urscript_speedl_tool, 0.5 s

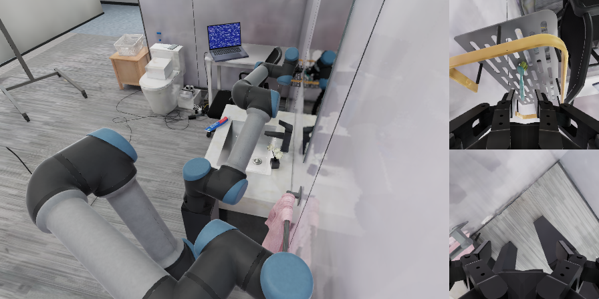R 88 679 135, -1 100 0, -80 -1 -60, 85. L 447 770 1551, 28 69 67, -88 -10 46, 26. Camera 1557, 0 69 72, 100 0 0

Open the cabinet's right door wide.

speedl(in_tool([0.000, 0.000, 0.000, 0.00, 0.00, 0.00]), a=5) # right
rq_move(0) # right
speedl(in_tool([-0.021, 0.010, -0.044, 0.00, 0.01, 0.00]), a=5) # left
rq_move(255) # left
